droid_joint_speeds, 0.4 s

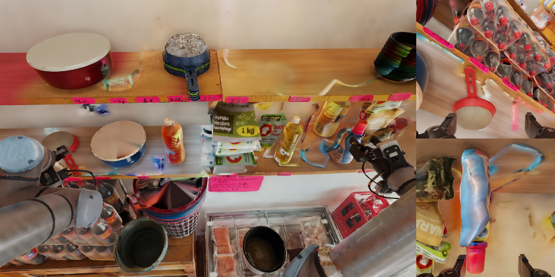R joints 27 -61 139 -232 -29 -22, 528 -535 199, 98 1 -20, -1 100 0, 67. L joints 84 -88 137 -169 -62 -38, 498 507 150, 49 42 -76, -64 77 0, 87. Camera 49 7 744, 67 -3 -74, -4 -100 1

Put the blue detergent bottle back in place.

[0.00, 0.00, 0.00, 0.00, 0.00, 0.00, 0.23, 0.00, 0.00, 0.00, 0.00, 0.00, 0.00, 0.00]
